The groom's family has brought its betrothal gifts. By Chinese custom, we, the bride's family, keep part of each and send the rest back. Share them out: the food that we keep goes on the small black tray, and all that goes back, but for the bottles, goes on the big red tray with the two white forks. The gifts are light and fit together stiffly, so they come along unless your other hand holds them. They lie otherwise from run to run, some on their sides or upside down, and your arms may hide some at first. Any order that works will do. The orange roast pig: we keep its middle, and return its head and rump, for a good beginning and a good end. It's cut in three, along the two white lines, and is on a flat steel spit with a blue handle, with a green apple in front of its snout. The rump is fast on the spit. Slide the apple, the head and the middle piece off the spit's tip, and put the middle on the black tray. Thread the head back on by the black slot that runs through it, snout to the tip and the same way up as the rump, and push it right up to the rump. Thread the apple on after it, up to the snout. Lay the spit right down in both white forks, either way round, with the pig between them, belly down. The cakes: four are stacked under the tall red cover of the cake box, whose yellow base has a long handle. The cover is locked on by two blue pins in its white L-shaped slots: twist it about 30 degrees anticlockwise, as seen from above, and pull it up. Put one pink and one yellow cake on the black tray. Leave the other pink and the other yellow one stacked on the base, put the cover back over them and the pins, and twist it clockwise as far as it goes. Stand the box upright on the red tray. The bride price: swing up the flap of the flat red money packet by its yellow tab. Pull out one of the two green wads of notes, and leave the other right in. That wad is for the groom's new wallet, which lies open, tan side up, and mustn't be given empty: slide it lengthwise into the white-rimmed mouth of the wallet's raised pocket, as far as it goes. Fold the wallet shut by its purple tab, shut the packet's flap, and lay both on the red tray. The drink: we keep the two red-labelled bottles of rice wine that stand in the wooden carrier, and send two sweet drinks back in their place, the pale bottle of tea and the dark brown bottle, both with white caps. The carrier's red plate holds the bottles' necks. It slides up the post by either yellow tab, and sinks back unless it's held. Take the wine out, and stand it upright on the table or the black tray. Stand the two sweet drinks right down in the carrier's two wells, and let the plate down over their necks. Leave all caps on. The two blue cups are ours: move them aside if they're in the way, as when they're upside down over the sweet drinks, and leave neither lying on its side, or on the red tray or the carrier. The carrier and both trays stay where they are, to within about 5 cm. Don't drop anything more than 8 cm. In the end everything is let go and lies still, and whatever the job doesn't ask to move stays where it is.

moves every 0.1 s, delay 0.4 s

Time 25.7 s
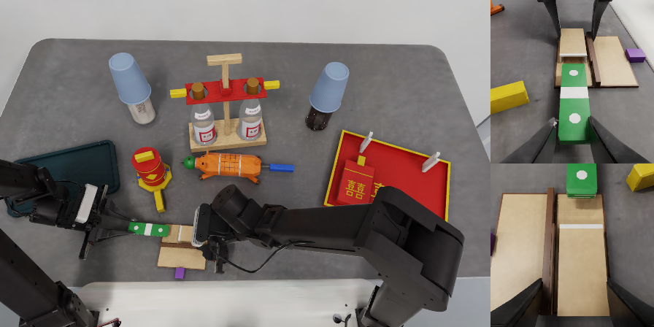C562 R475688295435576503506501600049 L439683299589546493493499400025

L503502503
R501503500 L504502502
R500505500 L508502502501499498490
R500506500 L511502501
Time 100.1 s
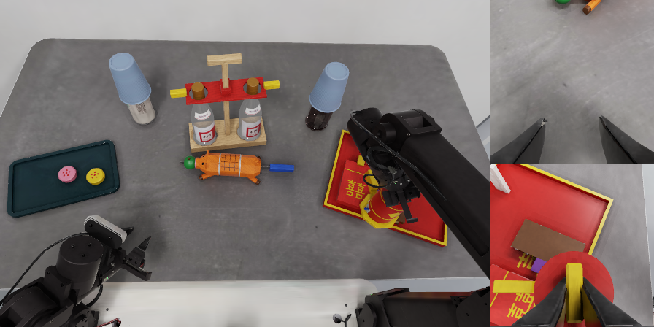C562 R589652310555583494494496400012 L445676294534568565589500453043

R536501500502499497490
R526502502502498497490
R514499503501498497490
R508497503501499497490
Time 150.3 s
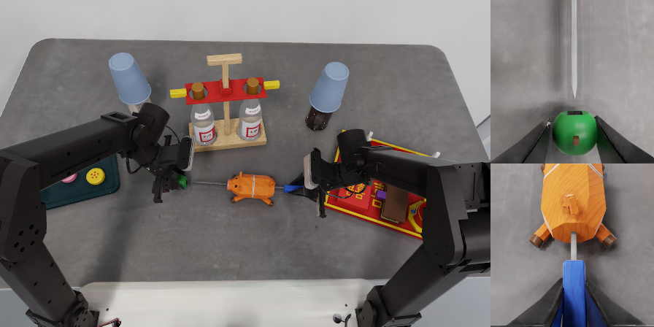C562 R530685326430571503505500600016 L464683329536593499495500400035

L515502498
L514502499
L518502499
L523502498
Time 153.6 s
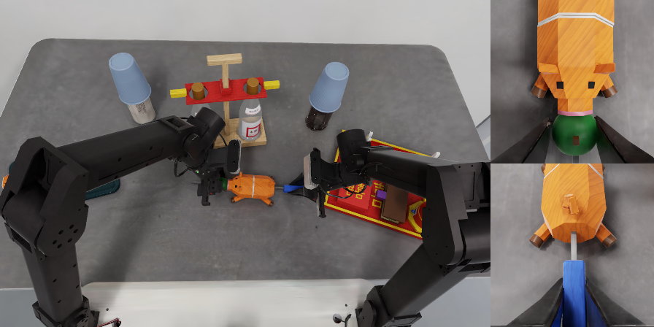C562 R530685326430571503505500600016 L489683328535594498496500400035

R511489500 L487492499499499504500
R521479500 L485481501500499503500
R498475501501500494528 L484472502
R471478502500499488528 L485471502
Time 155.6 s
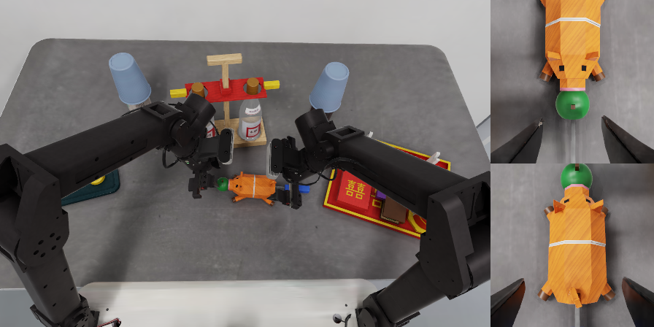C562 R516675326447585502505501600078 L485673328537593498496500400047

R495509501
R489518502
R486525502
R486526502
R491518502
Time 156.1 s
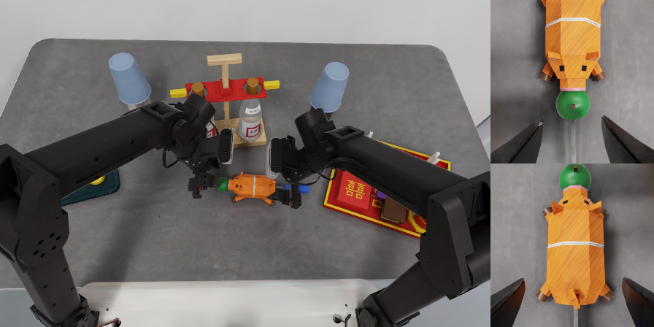C562 R516676326447585502505500600078 L485673328537593498496500400047

R495511501
R498504500500500500460
R500503498500500500460
R501502498500500499460
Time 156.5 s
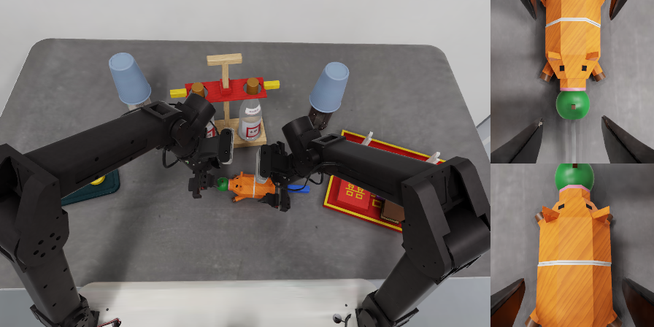C562 R511684327447585502505501600078 L485673328537593498496500400047

R501502499500500499460
R501502499500500499460
R501502499500500499460
R502495499
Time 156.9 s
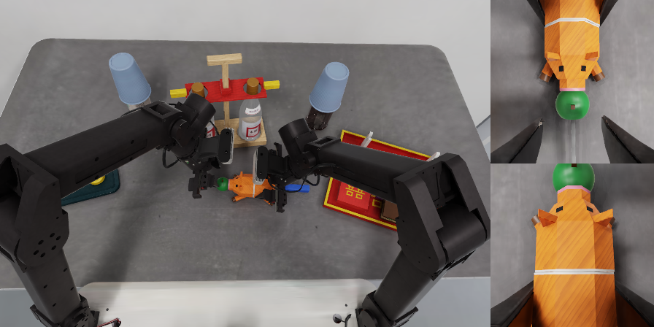C562 R510685327447585502505500600054 L485673328537593498496500400047

R502488499
R513471496499502500490
R521455496500503502490
R529445497501503503490
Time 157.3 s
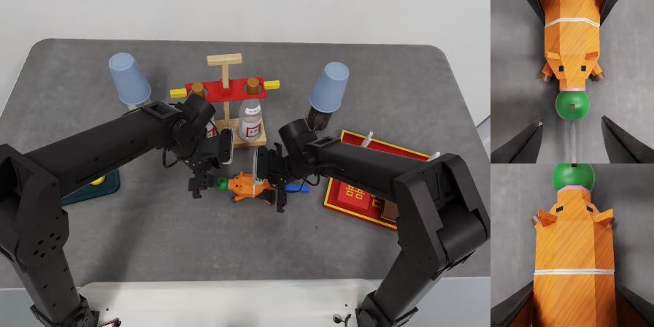C562 R510685327447585503505500600054 L485673328537593498496500400047

R532445496501503503490
R537449494499502504490
R538451494499502504490
R541455496500502504490
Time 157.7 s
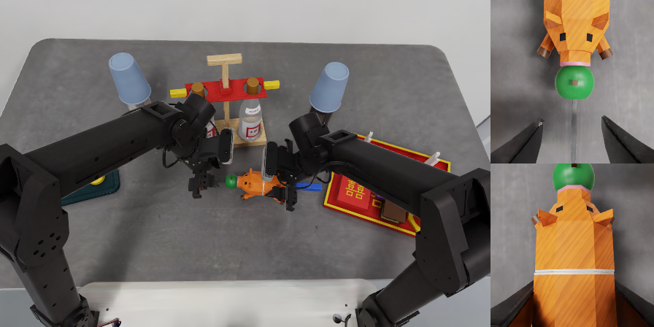C562 R519673326451587505510500600054 L485673328537593498496500400047

R543457497500502505490
R547464499500502505490
R548468501501501505490
R549477503501501505490
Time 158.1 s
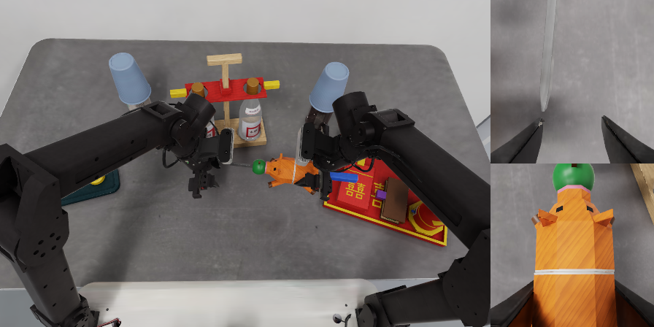C562 R536657326452587508516500599054 L485673328537593498496500400047

R550484506501501505490
R551492509501502505490
R550497512501502505490
R548504514502502505490
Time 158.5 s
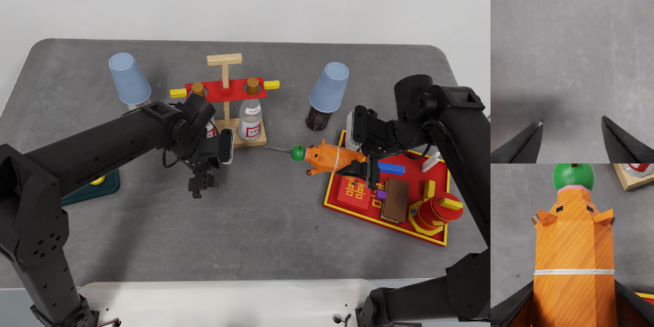C562 R557648328452587510522500598054 L485673328537593498496500400047

R546509516502502505490
R544515519502503505490
R543518521503503504490
R541522522503503504490
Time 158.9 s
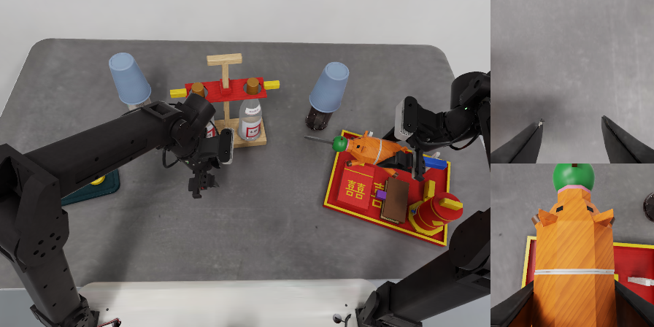C562 R579649333453587512527501596054 L485673328537593498496500400047

R540524523503503504490
R533524521503502504490
R527521519502501504490
R516513515502500504490
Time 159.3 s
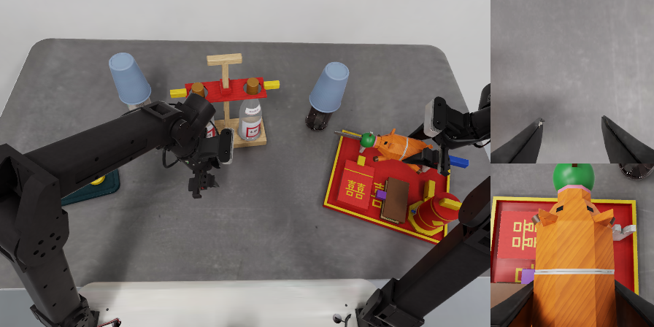C562 R598659341453587514531501595054 L485673328537593498496500400047

R508507509502500504490
R500499504502500504490
R497495502502500504490
R496494501502501504490
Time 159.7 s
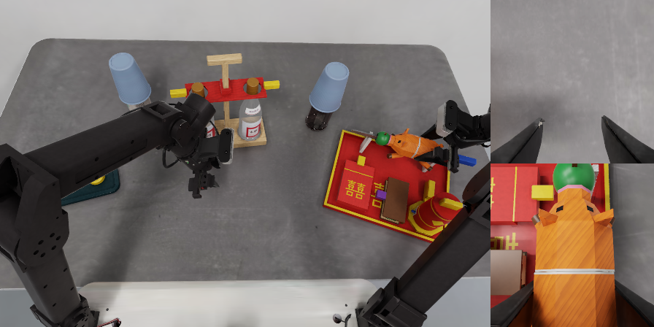C562 R611670348453587516533501594054 L485673328537593498496500400047

R496494501501501504490
R495494501501501504490
R495494500501501504490
R496495500501501504490
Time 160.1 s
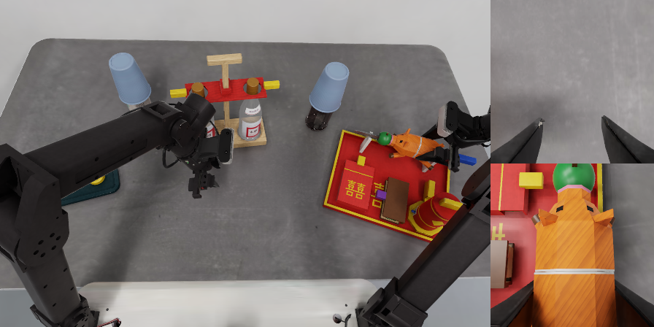C562 R612671349453587516532500595054 L485673328537593498496500400047

R497496501501500503490
R498497501
hold
hold
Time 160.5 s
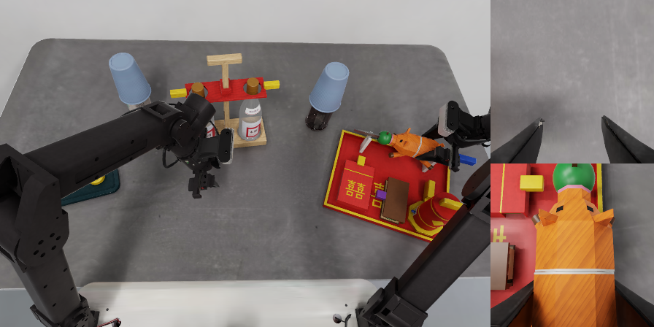C562 R611670349451586516533501594054 L485673328537593498496500400047

hold
hold
hold
hold
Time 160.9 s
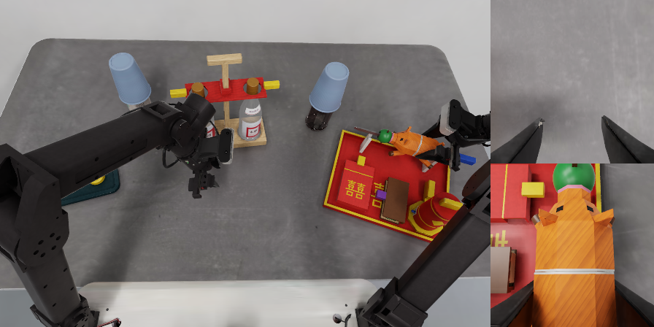C562 R611669349450585517533501594054 L485673328537593498496500400047

R499505501
R499510501501501501490
R499513501
R500512501
R501510501
R501510501
R501511501
R501512500
R500508500
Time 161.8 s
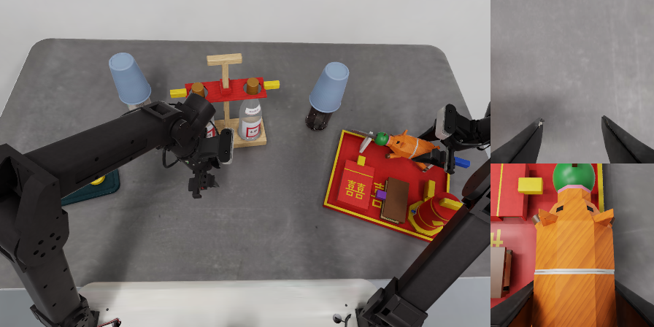C562 R610674349450584518533500594054 L485673328537593498496500400047

R500504500
R500502500
R500502500
R500502500
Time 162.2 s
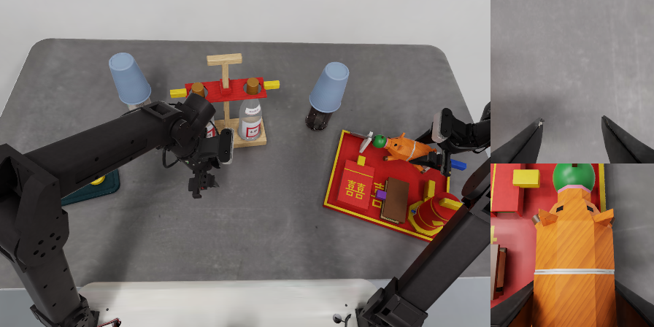C562 R611677349449584518533500594054 L485673328537593498496500400047

R500502500
hold
hold
hold
hold
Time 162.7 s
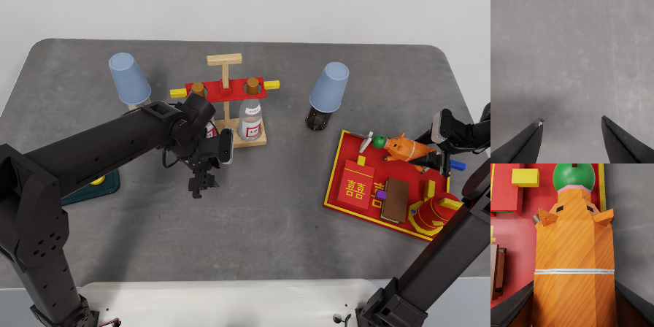C562 R611677349449584518534500594054 L485673328537593498496500400047

hold
R501501500500500499525 L488495502502494498507
R500501500499500499525 L477490504504488495507
R501500499499500499521 L461481512507477490518
R503499498499500499505 L453476518509470486515
R503485497 L450472525510466483522
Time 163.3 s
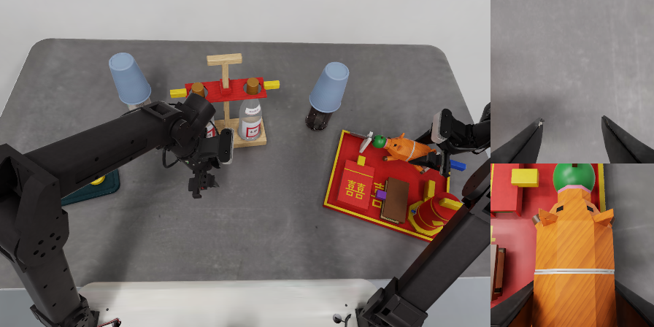C562 R611677349449584519534499594056 L484673328537593499497500400050

R503471498 L452471530511466482515
R489462495502506502500 L453471535511466482519
R476459492505512504500 L454470539511466482512
R461459496509520508500 L457470543512465482506
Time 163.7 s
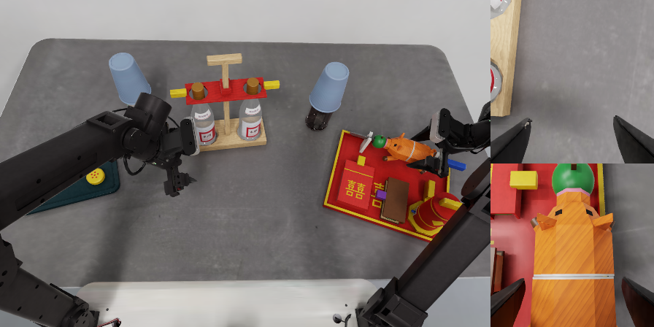C562 R610676350449584518534500594078 L466664333545586524532510406073

R452461502511525510500 L459470546512465482500
R448463510512528511507 L460471550512465483500
R449464517513530511507 L460471552512464483500
R450466526513530511508 L466475549510471486500
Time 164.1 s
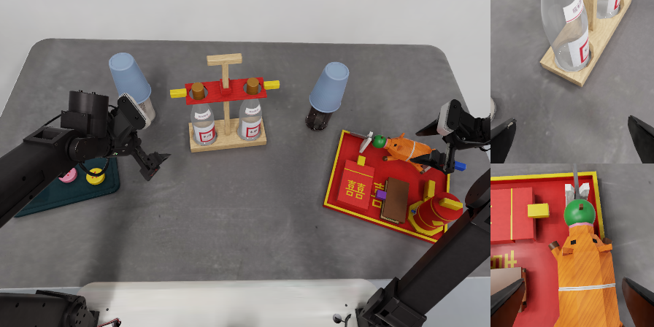C562 R602662346449581529546498589078 L447654346543571556572511431091

R452467532513531511505 L471476545509478489500
R456471539513531511506 L480484532505488494500
R460473543514532511500 L487490522502494498500
R469477543512527509500 L494495511
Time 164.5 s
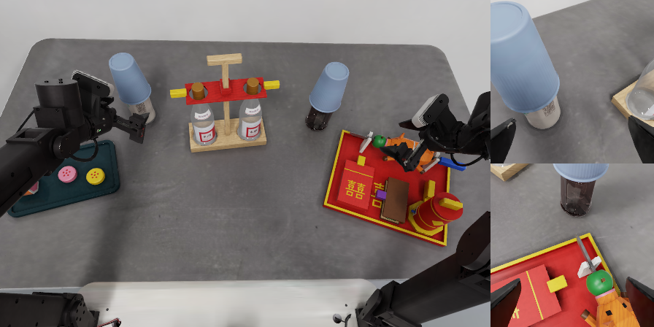C562 R580651349453569555573497568086 L433645364526555579594502467091

R476478540511522507500 L497499505
R487484531508514504500 L499501502
R492486523506508501500 L499501502
R500487514505505500500 L499500502
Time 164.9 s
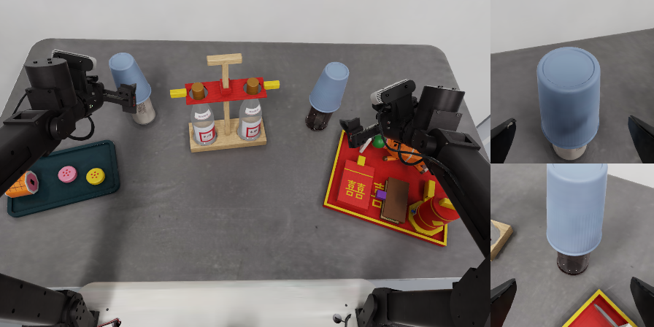C562 R562645361467557575591500540092 L427640373521551584597499477091

R502488508504503499500 L498500502
R504489505504502499500 L499500502
R503490505504502499500 L499499502
R503491504504502499500
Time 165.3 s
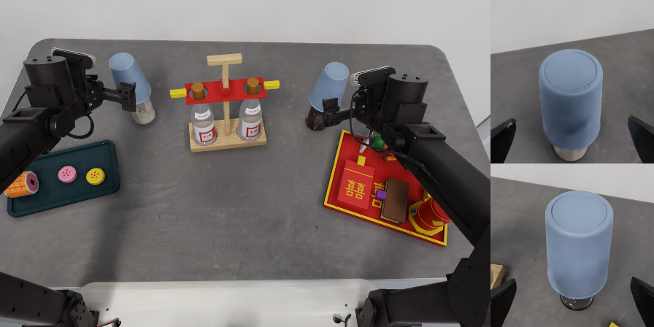C562 R556644369473554580595503530092 L427641373520551583597499477091

R503491504504502499500
R502492503503501499500
R501494502
R501495501
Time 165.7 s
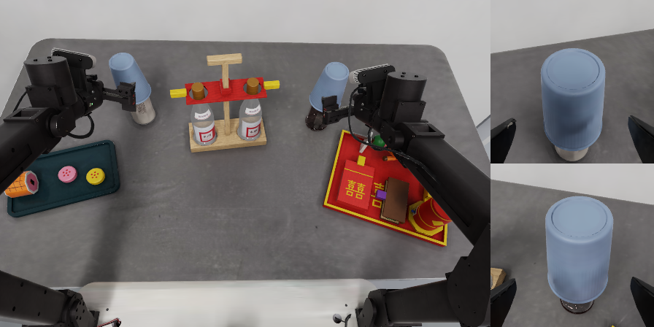C562 R557643369473553580595503530092 L427641373520551584597499477091

R500497501
hold
hold
hold
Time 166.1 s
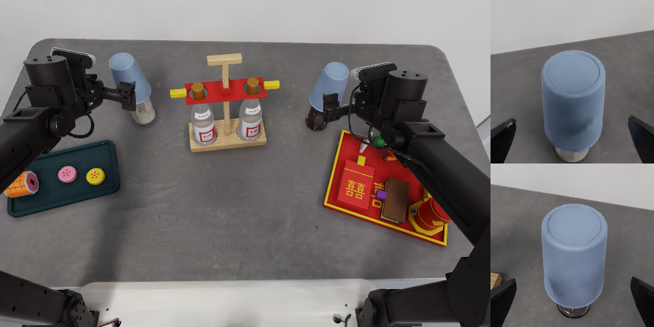C562 R557642370475552582596501529092 L427641373520551584597499478091

hold
R498505508 L503505508
R496510517 L505510517
R494515522 L507513521
R494516522 L507512521
R494514522 L507511522
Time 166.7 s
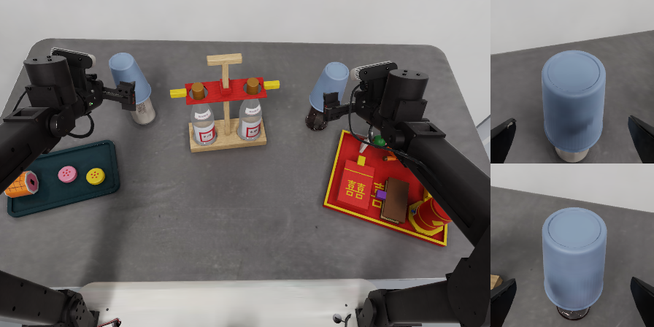C562 R557641371475551582596501529092 L427641374520551584597499478091

R494514522 L507512522
R496511516 L506509515
R498507509 L504505509
R499504504500501501460 L502501504500501499460
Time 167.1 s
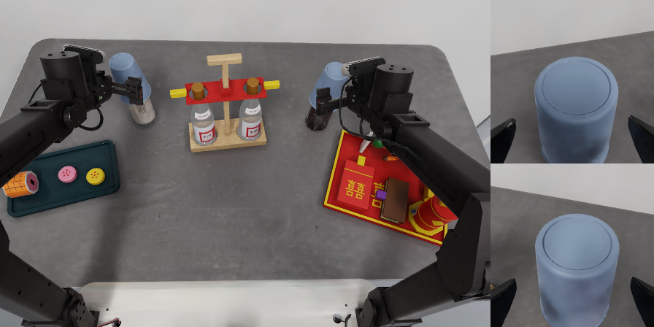C562 R554646379474551582596501530092 L429646383520551584598499478091

R499503502500501501460 L502501501500501499460
R500504501499500500460 L502501499500501499460
R499505500499500500460 L501501500500500500460
R499505500499500500460 L501502500500500500460
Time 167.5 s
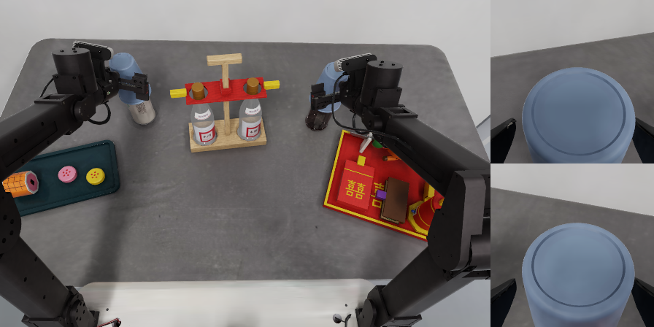C562 R553648383474551582596501529079 L430648387520551584598499478078

R499504500499500500460 L501502500500500500460
R500497499 L501494499
R500489499 L501486499
R500474498 L501471499
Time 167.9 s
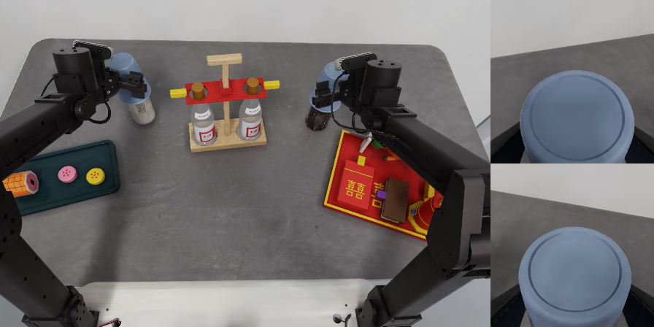C562 R553648384476550583596500528068 L430648387520551584597499478069

R500459499 L501457499
R500448499 L500448498
R499448498 L501449497
R499455497 L501456496
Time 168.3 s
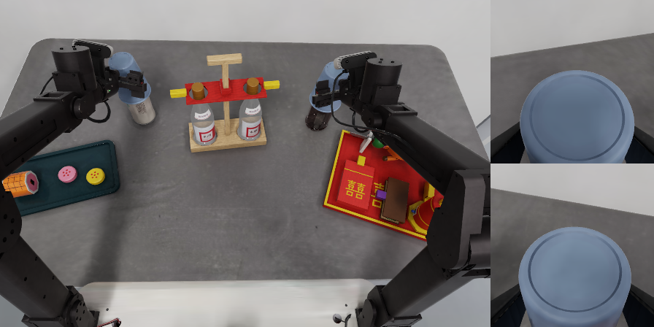C562 R553646384476552582596501528068 L430645387520552583597498478069

R500460496 L501461496
R509471491 L497465498
R517477487 L493466501
R535489482 L477479512
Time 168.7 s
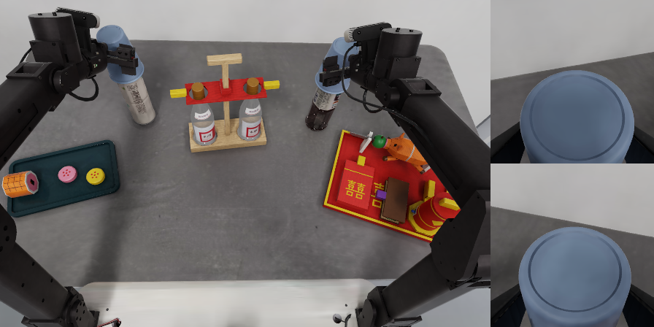C562 R553626385476550583596500528068 L430626388520550584597499478069

R545495480 L465490520
R549511486 L459511524
R545524494 L461525523498502501490
R535535506 L470537521499503501490
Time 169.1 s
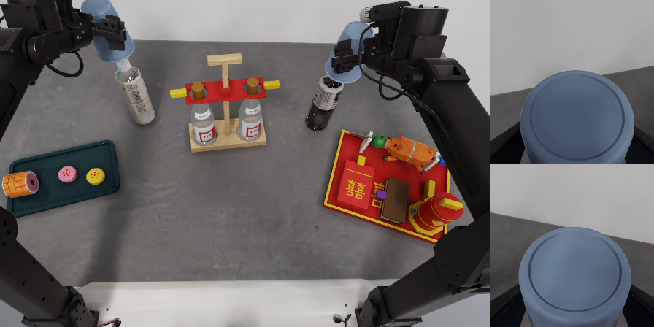C562 R560618381476551582596501528068 L427612390520549585598499478069

R528540515 L473541520501503501490
R517544523502498499490 L480544516502503501490
R513544526503498499490 L483548514502502501490
R508543529503498499490 L488550512502502501490
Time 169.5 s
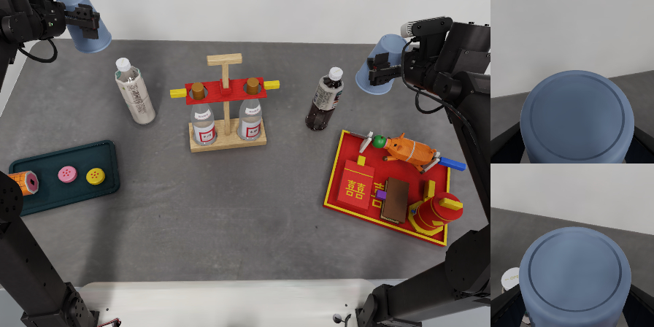C562 R578626378477552582596501526068 L410620399519552583598498480069

R506543531503499500490 L490551511503502501490
R502542532 L493551509503502501490
R499539534503499499490 L495552507503502501490
R498533531503500499490 L498545505
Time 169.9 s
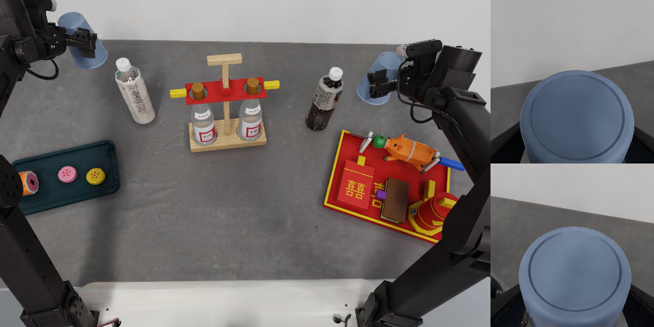C562 R583645387476552582596501528068 L403640404519552583598498479069

R498529528 L499540504
R499519520 L500526503
R499511514 L501517502
R501502508 L501507501
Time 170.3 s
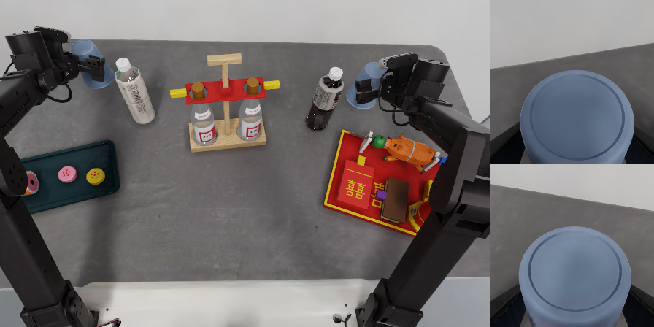C562 R583663398475552582596501529068 L400661405519551584598499478069

R501498504 L501502501
R501498502
R501498502 L502501500
R501498502 L502501500
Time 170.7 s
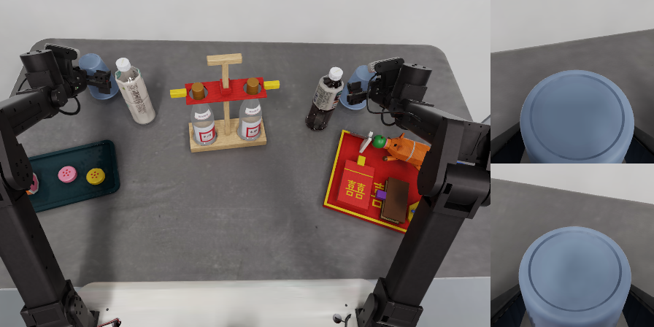C562 R583670404475551582596500528068 L400668406519550585598500478069

R501498502 L502501500
hold
hold
hold
hold
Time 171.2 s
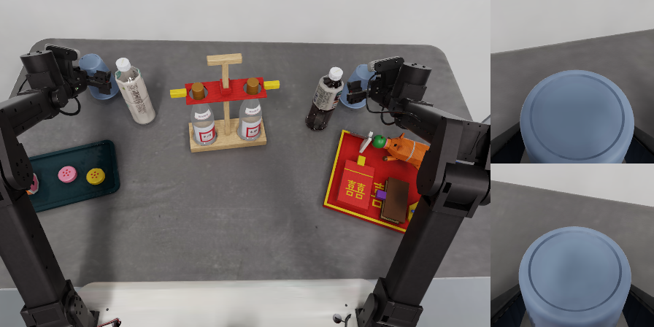C562 R583669404475551583596500528068 L400668406519550584597500478069

R500508500 L500505500499500500490
R500516500501500499490 L500510500
R500517500 L500513501498500501490
R499514499 L500513501
R499505499 L500511500
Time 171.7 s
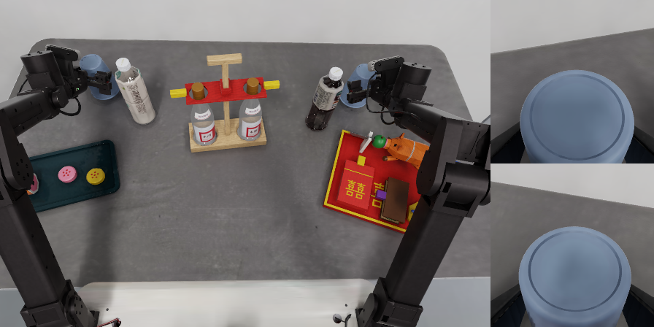C562 R583669405476550583596500528068 L400669406520550584597500477069

R499502499 L500508501499499501490
R499503499 L500505500
R499503498 L500503500
R499503498500499500525 L500501500500499501524
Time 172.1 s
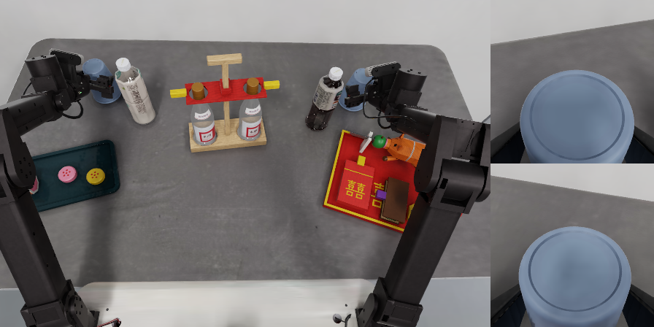C562 R583674405476550584596499528068 L400673406520551583597500477069

R499502498500499500525 L499501500499499501524
R499501498500499500521 L499501499499499500520
R499502497 L499501498
R503494484 L496494486
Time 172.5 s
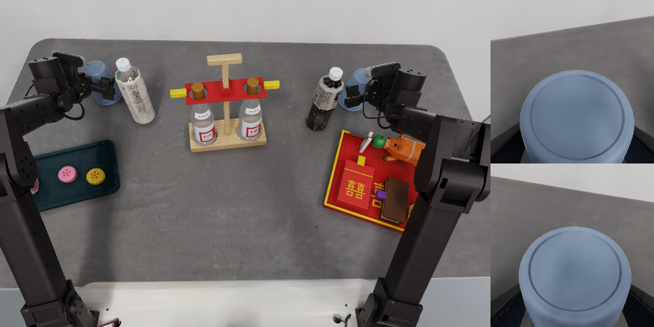C562 R583674405476549584596499528071 L400674406520552583597500477071

R507484472 L493486473
R510475466 L491478467
R509474465502499498500 L491475467
R492478454511494486483 L508484458504503499500
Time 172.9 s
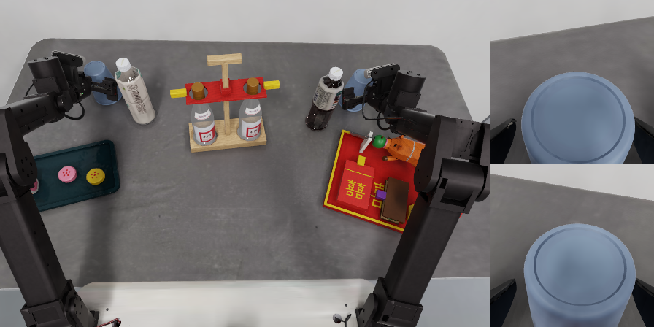C562 R583675402475550583596500529092 L400675405520553583597500477091

R478480444519489474483 L523492449506506498500
R463475445526485465472 L536494446508508497494
R458469450529484462481 L541492448510508497494
R449466458530485462472 L547491451510507497492
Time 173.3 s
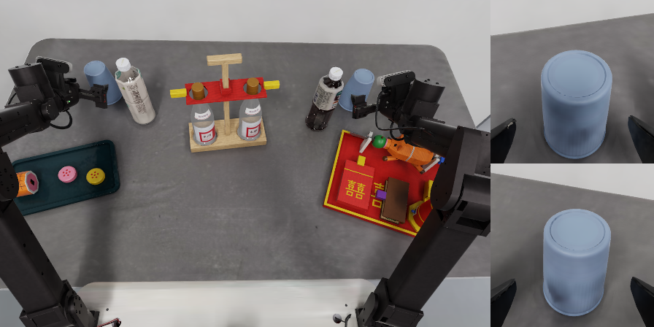C562 R585667387476548584595494530086 L398668391519552583598500478091

R444466464530485462481 L549491453510507496495
R438466476530486463490 L553491459510507496500
R436467485529486463500 L555491463510506496500
R435469497529487463500 L560491471510505496500
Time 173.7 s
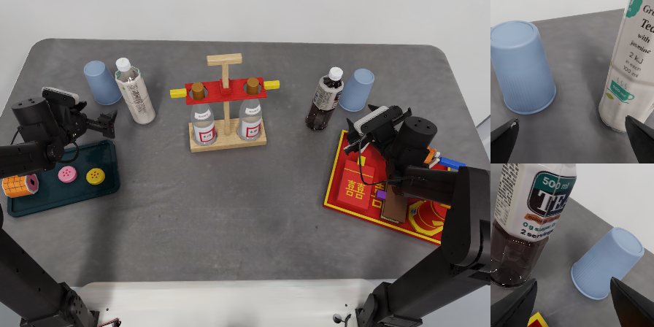C562 R569659366474530592574445539051 L413668370528544585595499469084

R434471505529488463500 L561490477510504496500
R441476514524491470500 L563490489510504495500
R449479518519493476500 L563491497509504495500
R466486516510497487500 L555493506506502496500
